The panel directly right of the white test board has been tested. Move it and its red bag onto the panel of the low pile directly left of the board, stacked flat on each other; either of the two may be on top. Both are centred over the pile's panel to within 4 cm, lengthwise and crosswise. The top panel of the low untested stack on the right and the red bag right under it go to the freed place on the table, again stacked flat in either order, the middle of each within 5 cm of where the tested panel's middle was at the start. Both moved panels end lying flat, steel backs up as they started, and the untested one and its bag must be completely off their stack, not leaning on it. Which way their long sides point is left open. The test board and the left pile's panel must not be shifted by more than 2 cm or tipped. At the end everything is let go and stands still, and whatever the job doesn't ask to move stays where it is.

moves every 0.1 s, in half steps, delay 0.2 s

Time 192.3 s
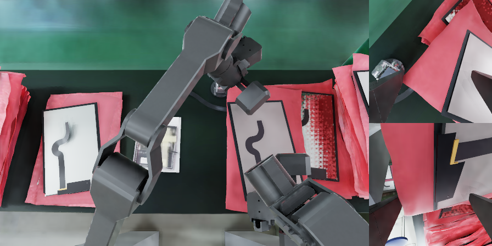C571 R557649259530591528497471596087 L533645318548588500552472419088

R476498500502502500500 L480504489496508503500
R472498500 L474506488496508503500
R470498501 L474504488497508505500
R472498500 L474506488495508505500
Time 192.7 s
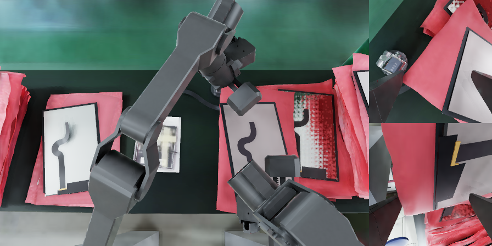C571 R552649258530591528497472596087 L528645318545589497550472418088

R472498500 L474502490497508505500
R470498501502502502500 L474504488497508505500
R476498502 L480504489496508503500
R478498503 L480504491496506503500
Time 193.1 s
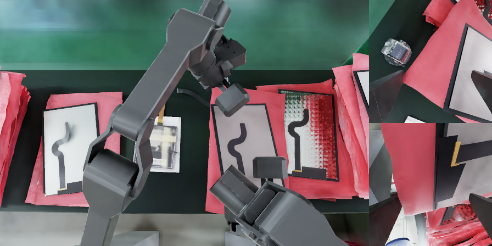C571 R546649257531591528498472596087 L522646316542590493546472416088

R476500504 L478506491496506503500
R472502502502502498500 L474508490496508503500
R472502502 L472508490496508503500
R472502502 L474508488496508503500
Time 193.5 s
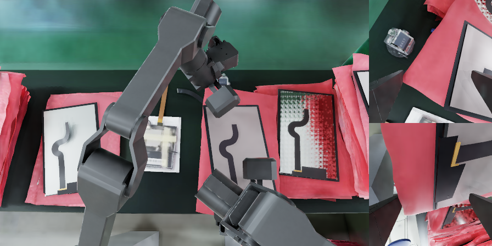C571 R541650257530591527499472596087 L517647316540591491543472414088

R472502502 L476508489498508502500
R472502502504502497500 L472508490496506503500
R478500503 L480506491496506501500
R484510504 L487512492
